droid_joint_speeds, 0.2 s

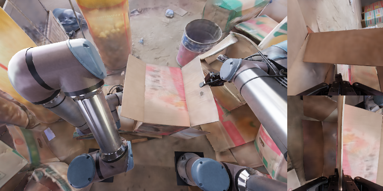R joints -100 -87 -117 -73 127 -10, 409 -297 395, 1 60 -80, 2 80 60, 4. L joints -72 -128 -152 39 34 151, 446 27 220, 51 -70 -50, 23 -44 86, 0. Camera 82 0 945, 42 3 -91, 3 -100 -1

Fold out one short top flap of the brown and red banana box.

[0.00, 0.00, 0.00, 0.00, 0.00, 0.00, 1.00, -0.20, -0.10, 0.17, 0.17, 0.10, -0.29, 1.00]
